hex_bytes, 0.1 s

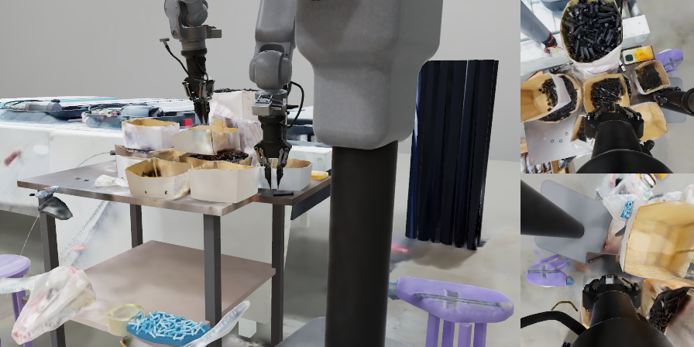R 38 271 1198, 5 99 16, -96 0 27, 18. L -154 113 1304, 10 99 13, 78 0 -63, 16. Camera 285, 0 20 98, 100 0 0

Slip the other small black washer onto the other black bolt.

7FB80480E800800800CE280280F7CA800800800CD8
